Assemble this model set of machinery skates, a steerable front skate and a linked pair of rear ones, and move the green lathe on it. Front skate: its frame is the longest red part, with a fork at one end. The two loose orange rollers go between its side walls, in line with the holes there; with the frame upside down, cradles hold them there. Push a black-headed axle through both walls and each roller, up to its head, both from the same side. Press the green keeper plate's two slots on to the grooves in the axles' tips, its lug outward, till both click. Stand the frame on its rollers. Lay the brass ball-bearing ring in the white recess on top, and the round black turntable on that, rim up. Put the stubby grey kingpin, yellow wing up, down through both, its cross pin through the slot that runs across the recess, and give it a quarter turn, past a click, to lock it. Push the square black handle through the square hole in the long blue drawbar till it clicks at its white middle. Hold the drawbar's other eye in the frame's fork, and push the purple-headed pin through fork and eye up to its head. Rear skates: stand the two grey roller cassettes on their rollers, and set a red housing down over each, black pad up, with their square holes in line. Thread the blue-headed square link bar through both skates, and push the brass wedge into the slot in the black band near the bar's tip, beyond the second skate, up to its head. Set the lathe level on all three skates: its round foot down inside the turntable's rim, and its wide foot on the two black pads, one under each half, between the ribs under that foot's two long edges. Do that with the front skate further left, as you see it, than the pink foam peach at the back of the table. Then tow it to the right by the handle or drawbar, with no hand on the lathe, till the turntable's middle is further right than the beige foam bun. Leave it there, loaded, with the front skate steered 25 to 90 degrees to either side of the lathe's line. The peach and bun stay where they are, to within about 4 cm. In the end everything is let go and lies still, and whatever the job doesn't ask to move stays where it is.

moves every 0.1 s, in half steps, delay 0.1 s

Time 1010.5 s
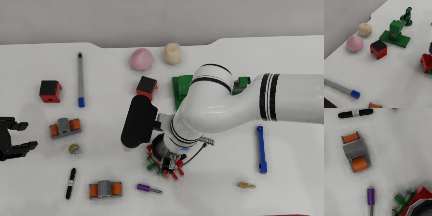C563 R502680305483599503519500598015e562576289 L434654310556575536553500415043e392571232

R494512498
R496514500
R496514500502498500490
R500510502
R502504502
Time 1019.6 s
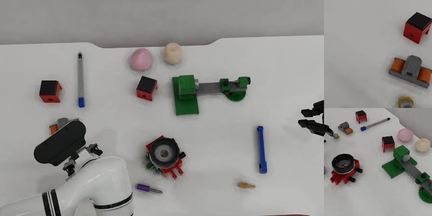C563 R573654320439574527541500591019e628571249 L451687312462581544576500565033e435606256

L485524519e495490512
L483522519e495490512
L489512512
L492510508
L494514508
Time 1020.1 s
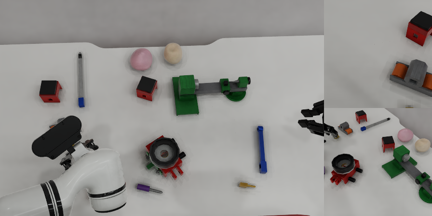C563 R573654320439574527541500591019e628571249 L447692316462581544575500566033e435605258

L494514508
L498508504
L498508504
L498512506
L498510504e500492510
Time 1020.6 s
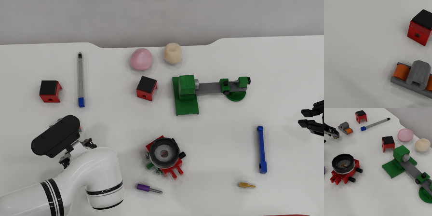C563 R573654320439574527541500591019e628571249 L446694317462581544575500566033e435605258

L500506502500502500488e497490512
L498502504500502500488
L496502504500500500470
L498502502500500500477
L500500500500500500482
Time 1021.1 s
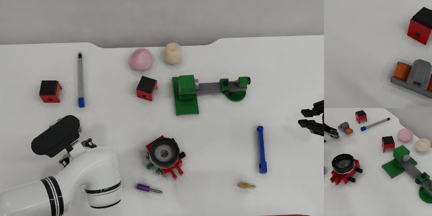C563 R573654320439574527541500591019e628571249 L445696318462581544576500565018e435604259

L500500500500500500482
L500500500500500500482
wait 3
L502484500
L502470500
L508468500496510498490
L516476499492520498490
L518484499490528498490
